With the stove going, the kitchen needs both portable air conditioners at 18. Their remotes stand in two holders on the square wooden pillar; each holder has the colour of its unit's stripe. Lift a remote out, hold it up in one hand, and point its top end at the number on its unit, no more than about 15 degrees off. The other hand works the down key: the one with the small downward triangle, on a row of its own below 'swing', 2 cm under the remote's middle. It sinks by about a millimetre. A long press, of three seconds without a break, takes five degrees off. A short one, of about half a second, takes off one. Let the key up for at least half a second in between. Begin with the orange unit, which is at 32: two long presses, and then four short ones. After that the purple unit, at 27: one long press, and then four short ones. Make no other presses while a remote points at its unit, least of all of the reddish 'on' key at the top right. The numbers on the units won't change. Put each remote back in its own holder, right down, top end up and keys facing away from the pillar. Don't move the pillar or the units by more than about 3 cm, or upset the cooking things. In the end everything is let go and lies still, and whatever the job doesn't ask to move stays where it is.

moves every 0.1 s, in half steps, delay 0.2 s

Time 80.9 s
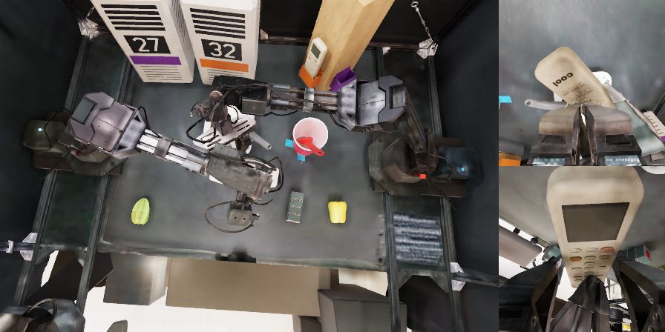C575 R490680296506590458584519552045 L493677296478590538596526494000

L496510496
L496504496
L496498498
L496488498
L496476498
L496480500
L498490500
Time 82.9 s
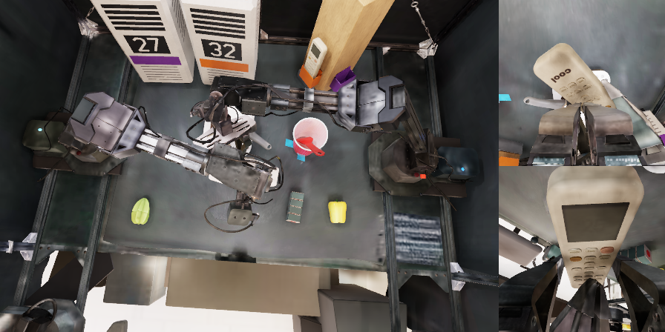C575 R490680296506590457584519552045 L494674296479590538597525495000

L515472489495500486500
L502486494
L500494494
L500494494
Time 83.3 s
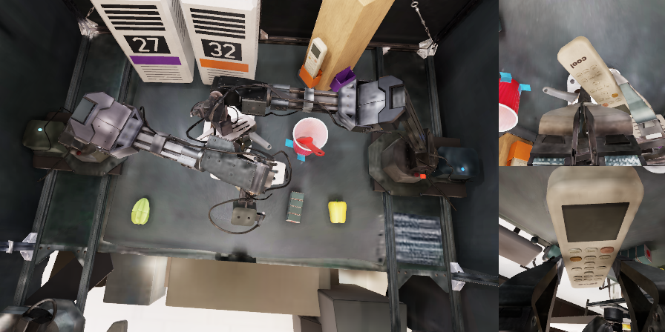C575 R490680296506590457584519552045 L498667295489593534599514494000

L500494494
L498496494
L498496494
L498494496
L498496498
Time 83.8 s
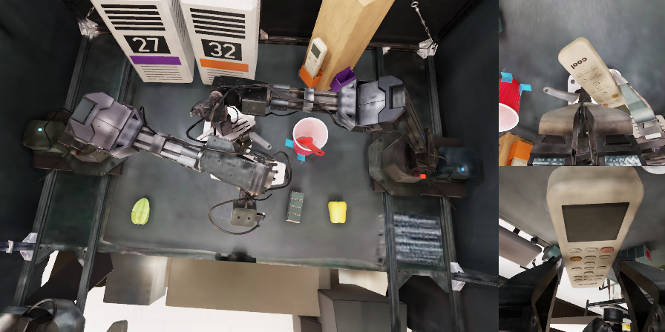C575 R490680296506590457584519552045 L498667294489593534599514494000

L498496500
hold
L498496502
hold
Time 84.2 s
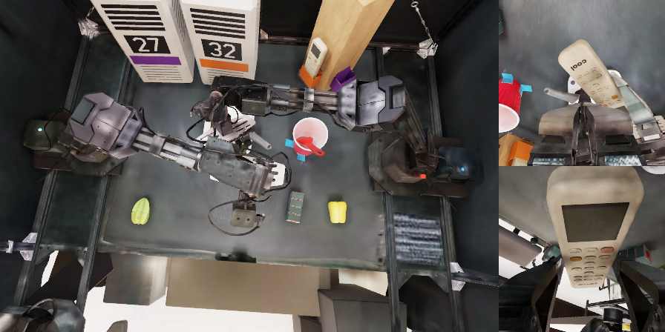C575 R490680296506590457584519552045 L498667294489593534599513494000

hold
hold
hold
hold
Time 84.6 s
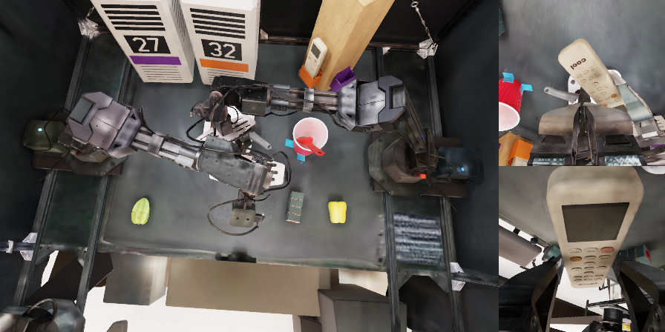C575 R490680296506590457584519552045 L498666294490594534599513494000

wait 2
R508496525508504503490
R518492551517510507490
R535482566525512508490
R546476575527512512490
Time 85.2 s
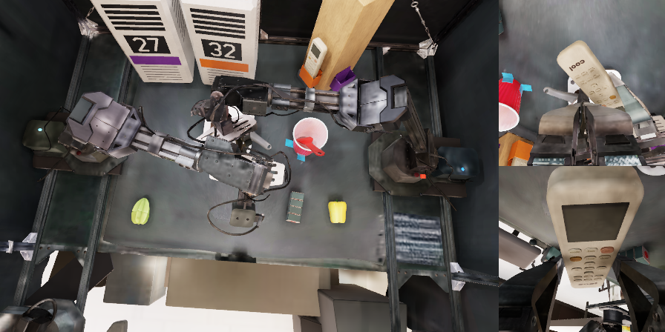C575 R491680298505591460584518551045 L498667294490593534599513494000

R545478567527510510490
R552480556525506510490
R560480554527504510490
R562480552527502510490
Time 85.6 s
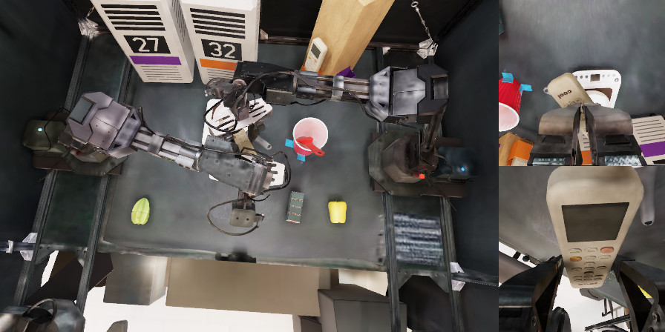C575 R498675308496597474586516548045 L498667294490593534599513494000

R566482551527502510490
R570484549527502510490
R574486549527500510490
R574492547525500510490
